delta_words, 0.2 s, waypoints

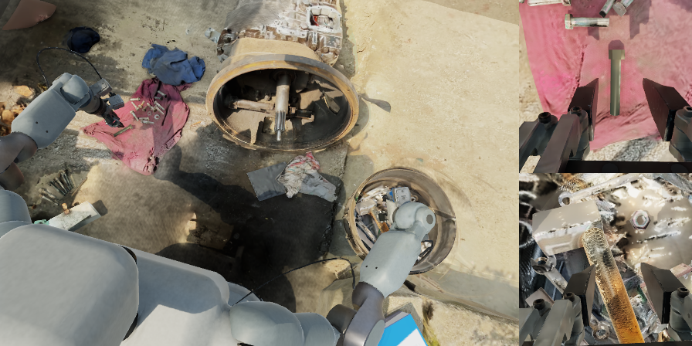R 449 1282 157, 7 98 16, 99 -9 11, 41. L -538 1292 515, 13 99 4, 57 -4 -82, 38. Camera 1389, 0 97 24, 100 0 0

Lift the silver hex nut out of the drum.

R right 7 up 3 away 7 tipaway 2 cw 9 tipleft 1 open 1 L right 0 tipaway 0 close 1
